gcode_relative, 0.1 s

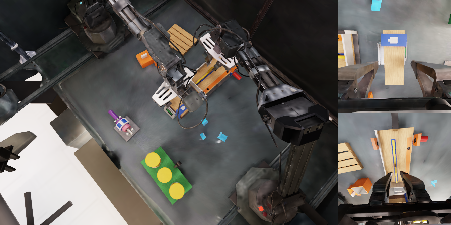R 206 1 86, 0 0 -100, -8 -100 0, 21. L -1 -5 109, 0 -12 -99, -100 -2 0, 59. Camera -187 -190 793, 19 22 -96, 74 -67 -1

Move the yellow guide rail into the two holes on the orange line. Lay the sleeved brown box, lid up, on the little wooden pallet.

T1 G91 G1 X-0.4 Y0.8 Z-7.5 A0.0 B0.0 C0.0 S20.0
T2 G91 G1 X-0.2 Y-0.9 Z-11.4 A-0.2 B0.0 C0.0 S59.8
